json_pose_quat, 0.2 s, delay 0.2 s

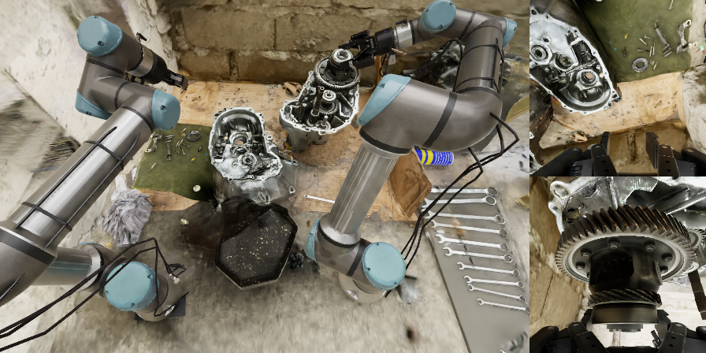R 671 -328 317, 11 90 -42, -99 11 -1, 75. L 546 205 363, 46 -24 -85, 47 88 0, 46. Camera -135 -19 986, 48 -2 -88, -7 -100 -2
{"right": {"position": [0.671, -0.328, 0.317], "rotation": [0.404, -0.566, 0.626, 0.353], "gripper": 0.075}, "left": {"position": [0.546, 0.205, 0.363], "rotation": [0.263, 0.232, 0.934, -0.064], "gripper": 0.046}}

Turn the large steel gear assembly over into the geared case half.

{"right": {"position": [0.672, -0.325, 0.302], "rotation": [0.405, -0.566, 0.625, 0.353], "gripper": 0.034}, "left": {"position": [0.545, 0.205, 0.363], "rotation": [0.262, 0.231, 0.935, -0.064]}}
